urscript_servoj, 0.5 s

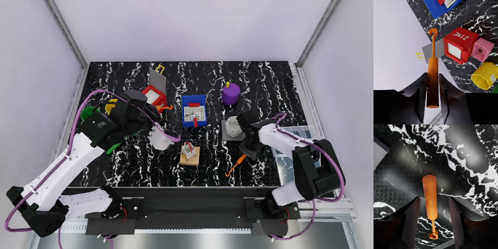R joints 20 85 44 -43 11 66, 213 -226 19, 15 -15 -98, -70 -71 0, 38. L joints -40 64 75 -54 -2 95, 266 135 293, 57 -45 -68, -46 51 -73, 16. Camera -176 11 952, 51 1 -86, 0 -100 -1
servoj([0.3484, 1.4865, 0.7692, -0.7498, 0.1861, 1.1527]) # right
rq_move(142) # right
servoj([-0.7065, 1.1128, 1.3074, -0.9491, -0.0323, 1.6623]) # left
rq_move(208) # left

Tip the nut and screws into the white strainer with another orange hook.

servoj([0.3484, 1.4880, 0.7684, -0.7498, 0.1861, 1.1585]) # right
rq_move(141) # right
servoj([-0.5173, 1.3958, 1.6200, -1.0362, -0.0071, 1.6918]) # left
rq_move(255) # left
